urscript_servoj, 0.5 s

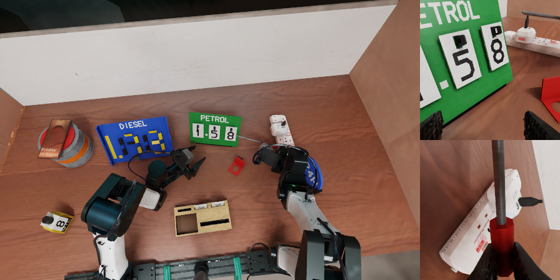R joints -13 79 28 18 -2 -78, 366 -333 109, 82 -16 -54, 48 -32 82, 14. L joints -27 122 39 76 30 3, 390 -24 86, 56 -82 -12, -83 -56 0, 58. Camera 49 -50 878, 45 -3 -89, -10 -99 -2
servoj([-0.2280, 1.3797, 0.4899, 0.3144, -0.0389, -1.3638]) # right
rq_move(218) # right
servoj([-0.4714, 2.1307, 0.6872, 1.3191, 0.5229, 0.0574]) # left
rq_move(101) # left

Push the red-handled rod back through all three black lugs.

servoj([-0.2557, 1.5483, 0.4712, 0.6691, -0.0777, -1.5458]) # right
rq_move(255) # right
servoj([-0.4593, 2.1418, 0.6901, 1.3108, 0.5528, 0.0753]) # left
